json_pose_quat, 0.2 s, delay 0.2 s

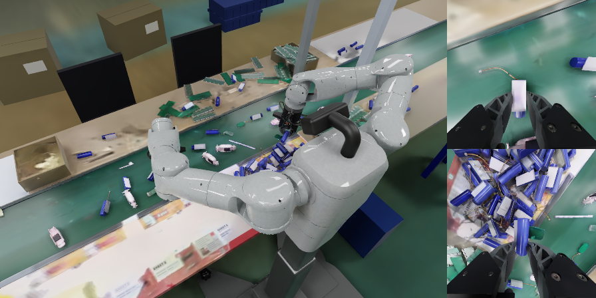R 367 -231 121, 5 0 -100, 85 53 4, 21. L 586 248 15, 26 -10 -96, -36 -93 0, 20. Camera -264 496 1050, 56 -35 -75, -53 -85 0
{"right": {"position": [0.367, -0.231, 0.121], "rotation": [0.022, 0.487, 0.873, 0.012], "gripper": 0.021}, "left": {"position": [0.586, 0.248, 0.015], "rotation": [0.025, 0.974, -0.179, 0.139], "gripper": 0.020}}

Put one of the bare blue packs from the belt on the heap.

{"right": {"position": [0.443, -0.249, 0.109], "rotation": [0.048, 0.593, 0.802, 0.049], "gripper": 0.000}, "left": {"position": [0.563, 0.249, 0.097], "rotation": [0.054, 0.964, -0.190, 0.180], "gripper": 0.000}}
